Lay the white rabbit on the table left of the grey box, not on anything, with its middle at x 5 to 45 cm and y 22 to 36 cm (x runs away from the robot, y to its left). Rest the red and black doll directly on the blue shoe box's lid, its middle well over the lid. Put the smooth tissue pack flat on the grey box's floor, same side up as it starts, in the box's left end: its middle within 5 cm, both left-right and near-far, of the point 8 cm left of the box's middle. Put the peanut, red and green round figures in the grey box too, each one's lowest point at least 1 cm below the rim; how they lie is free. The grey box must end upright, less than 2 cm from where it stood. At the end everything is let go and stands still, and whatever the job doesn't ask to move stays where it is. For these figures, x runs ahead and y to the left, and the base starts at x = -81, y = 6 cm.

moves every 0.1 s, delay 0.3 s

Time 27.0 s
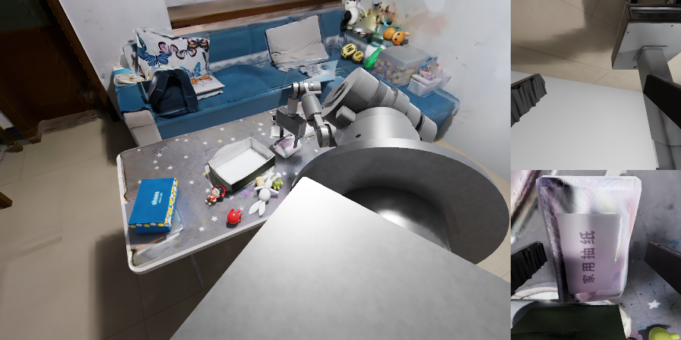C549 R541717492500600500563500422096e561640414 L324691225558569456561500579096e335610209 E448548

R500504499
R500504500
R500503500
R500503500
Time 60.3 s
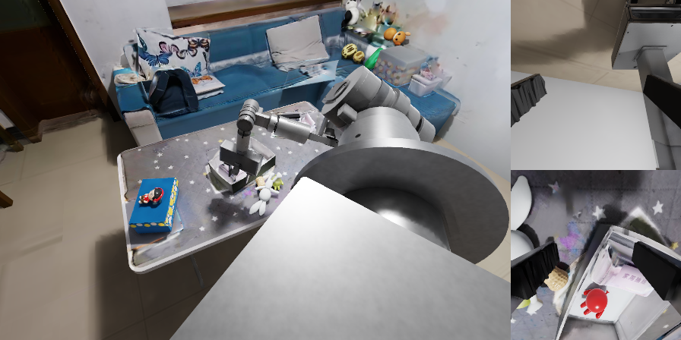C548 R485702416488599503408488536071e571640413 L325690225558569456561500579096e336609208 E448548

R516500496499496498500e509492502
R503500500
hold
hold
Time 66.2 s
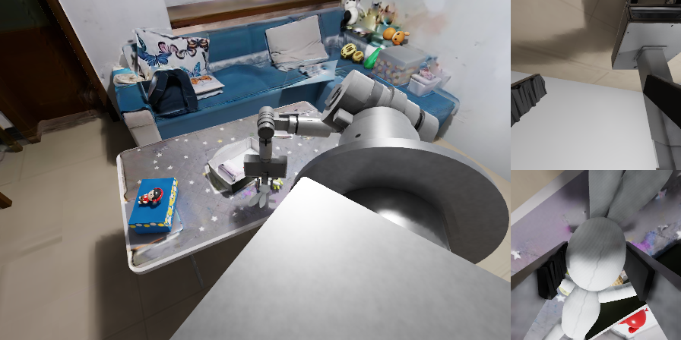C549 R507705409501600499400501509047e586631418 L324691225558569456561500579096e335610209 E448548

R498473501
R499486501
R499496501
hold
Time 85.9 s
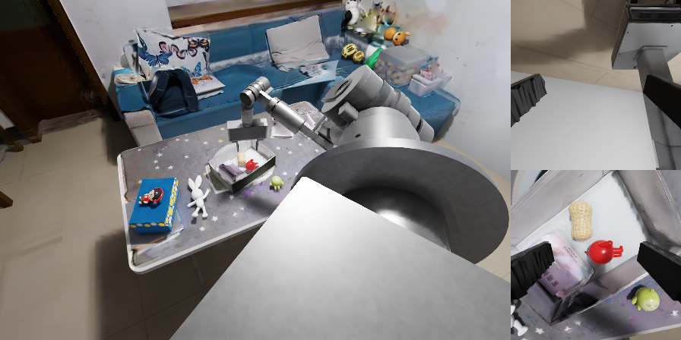C548 R491698456497599515599502512082e564641412 L325690225558569456561500579096e336609208 E448548

R547504459494501498500e550483494
R540500464494501498500e541482496
R530498473496501497500e529484499
R518498484498500498500e516490500
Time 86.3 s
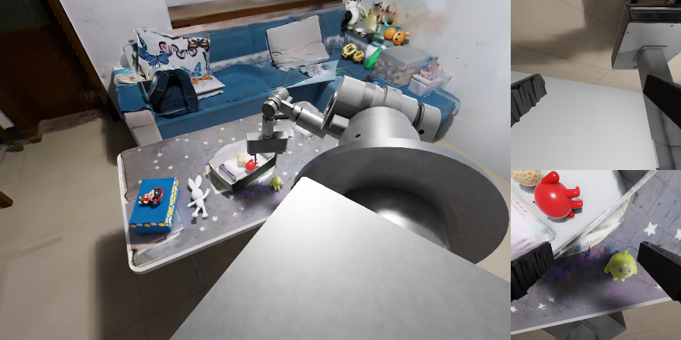C548 R511702438497600506600502509082e587638408 L325690225558569456561500579096e336609208 E448548

R507500494e507496500
R502501499
hold
hold
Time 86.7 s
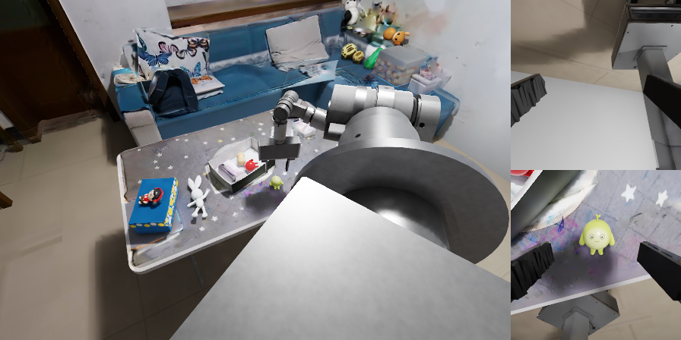C548 R522702428500600500600500508082e599633407 L325690225558569456561500579096e336609208 E448548

hold
R500504500
R500508500
R500508499
R500508499
R500509500500501500500
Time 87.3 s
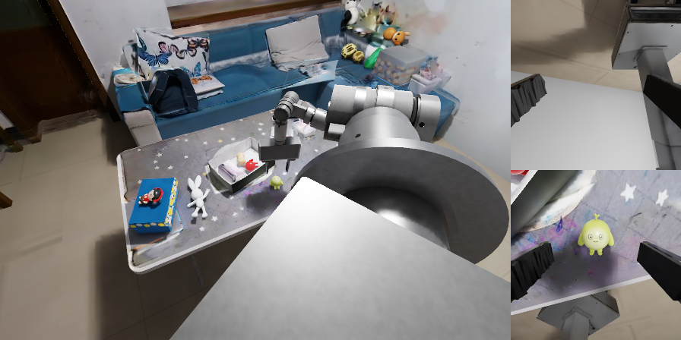C548 R522703429500600501600500508082e599633407 L325690225558569456561500579096e336609208 E448548

R500509500
R500509499
R500509499
R501509499
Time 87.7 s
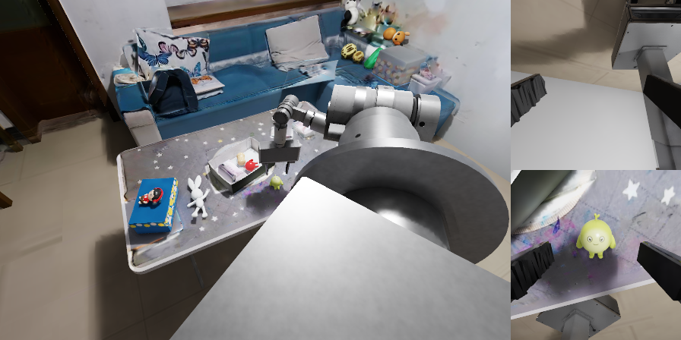C548 R522707429500600501600500508082e599634406 L325690225558569456561500579096e336609208 E448548

R501509499499501500500
R500509500
R500508500
R500509499
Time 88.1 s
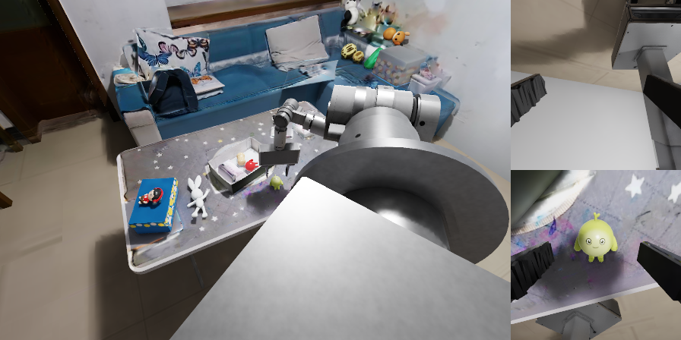C548 R522710428500600500600500507082e599635405 L325690225558569456561500579096e336609208 E448548

R500510499
R500509499
R500508500
R500507500
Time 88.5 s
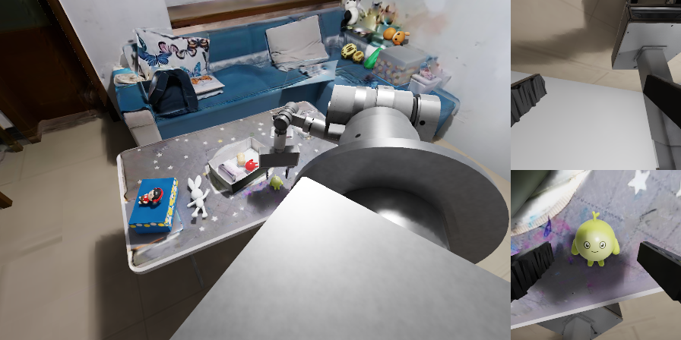C548 R522714428500600500600500506082e599637403 L325690225558569456561500579096e336609208 E448548

R500507500
R500506500
R500505499
R499505499
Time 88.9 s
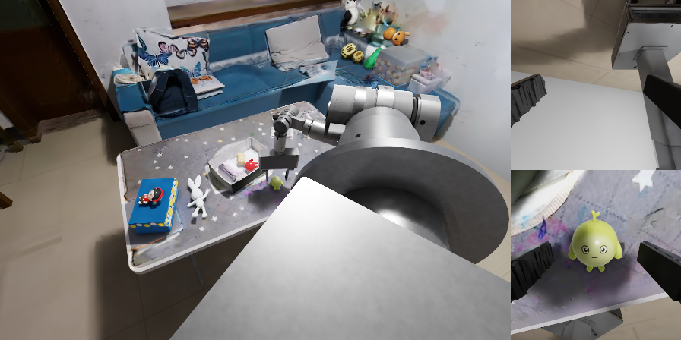C548 R522717428500600500600500506082e598638402 L325690225558569456561500579096e336609208 E448548

R500505500
R500504500
R500504500
R500504500
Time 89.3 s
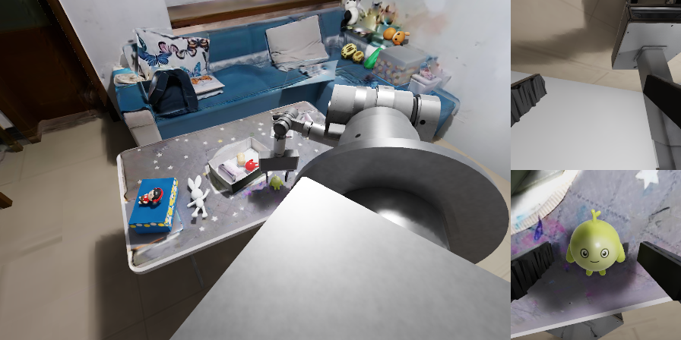C548 R522720428500600500600500506082e598639402 L325690225558569456561500579096e336609208 E448548

R500503499
R500502499
R500502500
R500503500
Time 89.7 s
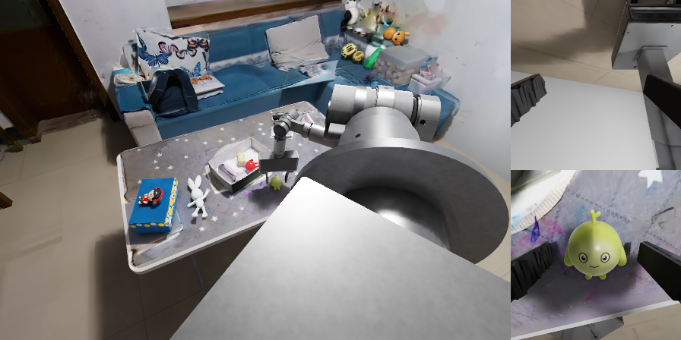C548 R522721428500600500600500506082e598639401 L325690225558569456561500579096e336609208 E448548

R500503500
R500502500
R500502500
R499503500
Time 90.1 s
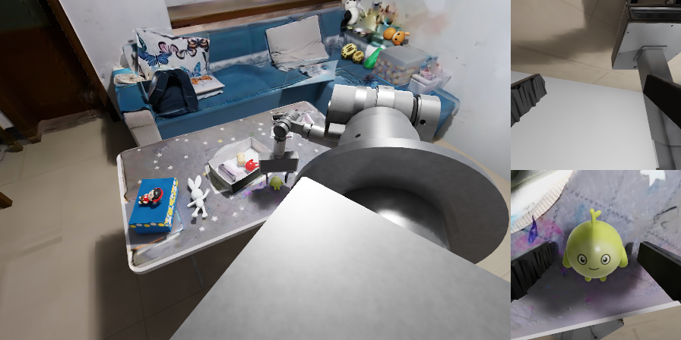C548 R522722428500600500600500506082e598639401 L325690225558569456561500579096e336609208 E448548

R499503499
R500502499
R500502500
R500503500
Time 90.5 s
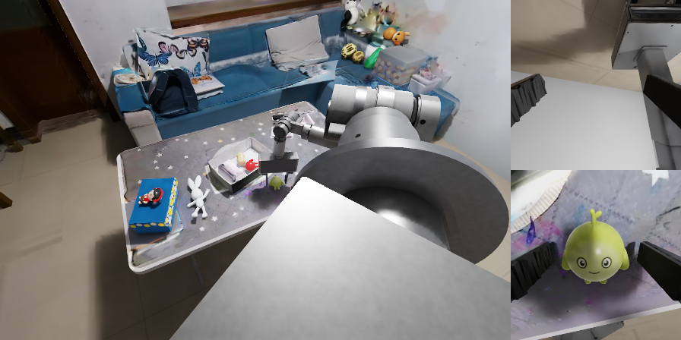C548 R522723428500600500600500506082e597640401 L325690225558569456561500579096e336609208 E448548

hold
hold
hold
hold
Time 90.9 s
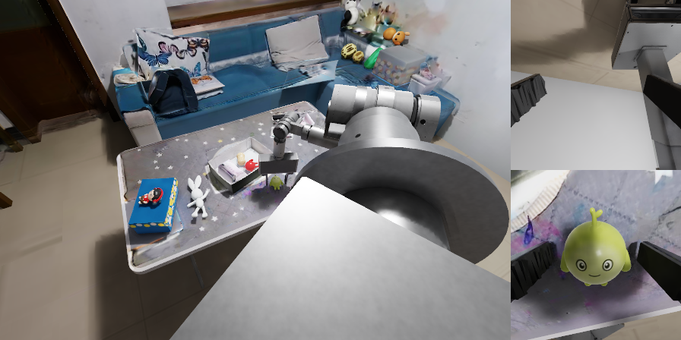C548 R522724428500600500600500506082e597640400 L325690225558569456561500579096e336609208 E448548

R500500500500500500460
R500500500500500500460
R500500500500500500460
R500500500500500500460
R500500500500500500460
